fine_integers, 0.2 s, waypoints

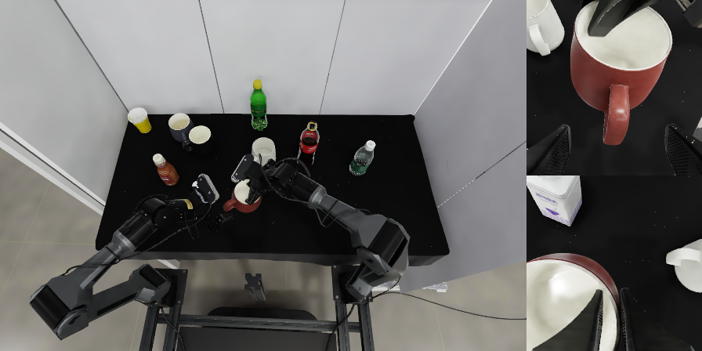R 276 16 184, 36 42 -83, 87 -47 13, 11. L 198 102 183, 35 -56 -75, -85 -53 0, 68. Camera -120 -35 977, 47 2 -88, -1 -100 -2
27630,1578,18356,-24178,-15006,-8230,1054,19756,10197,18274,23182,-12847,8854,6750

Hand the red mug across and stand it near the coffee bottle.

27595,1604,18374,-24178,-15006,-8230,0,20248,9289,16843,23009,-12818,8958,6819
